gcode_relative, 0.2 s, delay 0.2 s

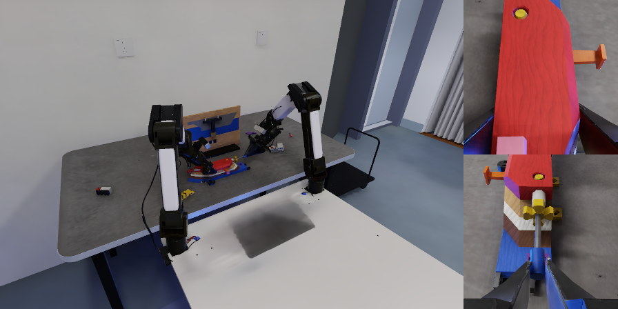R 313 -166 57, -1 86 -51, 100 0 -2, 10. L 302 29 47, 0 -70 -71, -100 2 -2, 54. Camera -577 430 666, 75 -43 -49, -50 -87 0

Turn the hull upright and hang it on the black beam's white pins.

T1 G91 G1 X-0.6 Y7.5 Z0.1 A0.0 B0.0 C0.0 S3.6
T2 G91 G1 X0.0 Y0.0 Z0.0 A0.0 B0.0 C0.0 S13.1
